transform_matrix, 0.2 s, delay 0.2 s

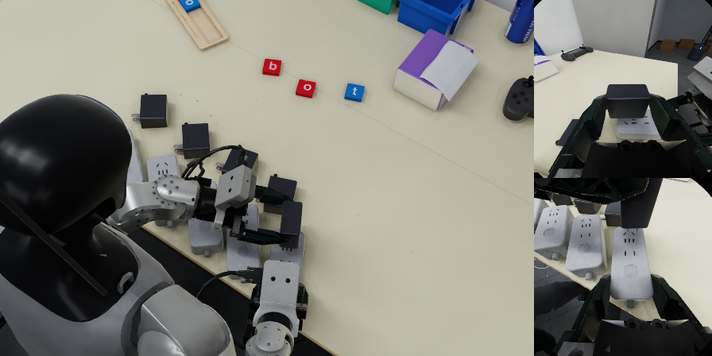R 196 -142 22, 74 35 -58, 44 -90 1, 50. L 259 -105 99, 46 -86 -22, -88 -47 0, 56. Camera -134 -335 966, 43 29 -85, 56 -83 0
right matrix: 0.517 0.435 0.737 0.196 0.257 -0.900 0.351 -0.142 0.816 0.008 -0.577 0.022; gripper: 0.050
left matrix: 0.102 -0.884 0.456 0.259 -0.200 -0.467 -0.861 -0.105 0.974 -0.004 -0.225 0.099; gripper: 0.056

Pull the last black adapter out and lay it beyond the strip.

right matrix: 0.539 0.436 0.721 0.191 0.266 -0.900 0.345 -0.145 0.800 0.006 -0.601 0.016; gripper: 0.039
left matrix: 0.100 -0.885 0.455 0.259 -0.190 -0.466 -0.864 -0.105 0.977 0.000 -0.215 0.102; gripper: 0.044
